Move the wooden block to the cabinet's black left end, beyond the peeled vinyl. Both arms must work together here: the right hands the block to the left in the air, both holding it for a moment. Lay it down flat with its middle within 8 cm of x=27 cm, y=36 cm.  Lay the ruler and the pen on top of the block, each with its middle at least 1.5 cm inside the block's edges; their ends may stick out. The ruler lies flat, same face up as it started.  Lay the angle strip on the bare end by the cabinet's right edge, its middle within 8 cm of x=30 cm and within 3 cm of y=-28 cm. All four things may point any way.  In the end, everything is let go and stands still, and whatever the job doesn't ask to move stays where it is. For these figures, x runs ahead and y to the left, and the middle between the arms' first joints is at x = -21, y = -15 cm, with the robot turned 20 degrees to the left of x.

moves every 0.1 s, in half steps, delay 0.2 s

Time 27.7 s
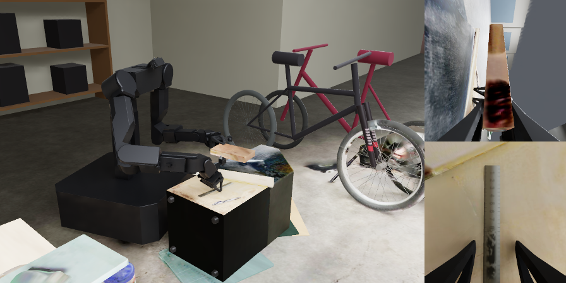C522 R509717632536588531567499426048e418663602 L518691699547501412501400500031e430698783

R498504505
R498504505
R498504505
R498504505
R498504505
R498504505
R498504505
R498504505
R498504505501500502460
R498504505501500502460
R499498498500502500465
R500500500500500500482
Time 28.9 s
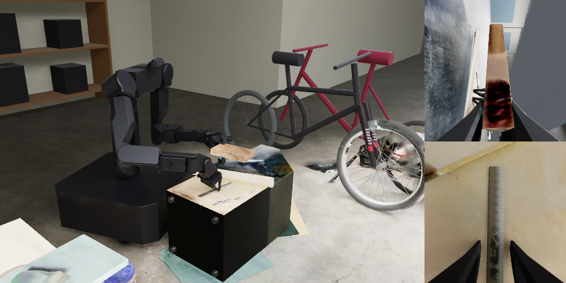C522 R508717634535588532569499428019e417663602 L519691699547501412501400500031e431698783

R500500500500500500482
R500500500500500500482
hold
R500490500
R500478500
R499446496
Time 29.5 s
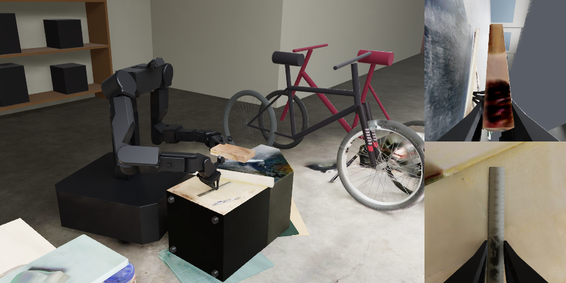C522 R508717635535588532569499428019e417664603 L519691699547501412501400500031e431698783

R498418490
R500382477497504492490
R501360455497508491490
R504344454495506487490
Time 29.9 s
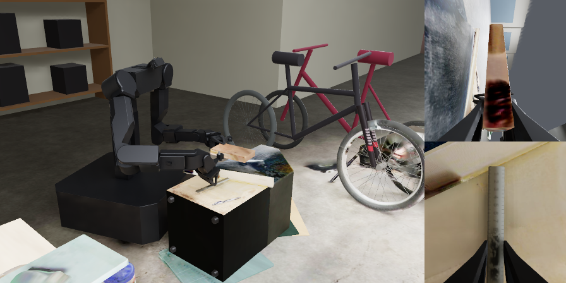C522 R505711637530589534569504428019e416663602 L519691699547501412501400500031e431698783

R506342457495506487490
R514366486496504489490
R525390506494504489490e523436470
R539424537498502490490e543448482
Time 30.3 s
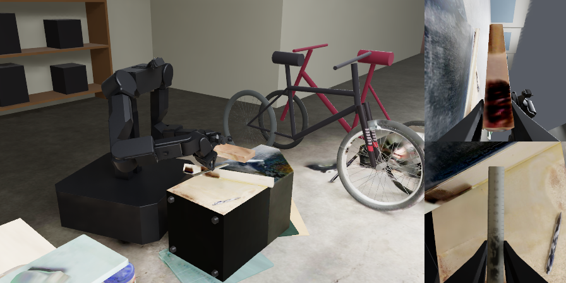C522 R503690633532589532565504424019e414656596 L519691699547501412501400500031e431698783

R540452545494500494490
R541472549
R549474565500500494490e563486515
R552468562499502492490e565474510
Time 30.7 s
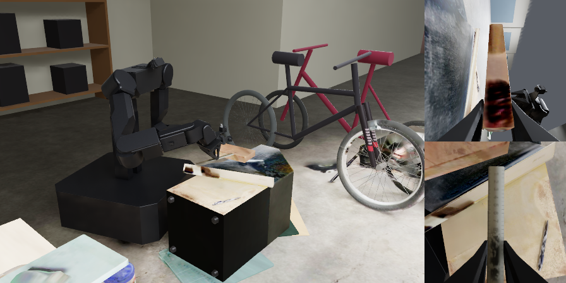C522 R509681640534589530562502422019e421650595 L519691699547501412501400500031e431698783

R550468550494500494490
R539470537497500492490
R539474543500500494490
R543478537496504495490e552472513
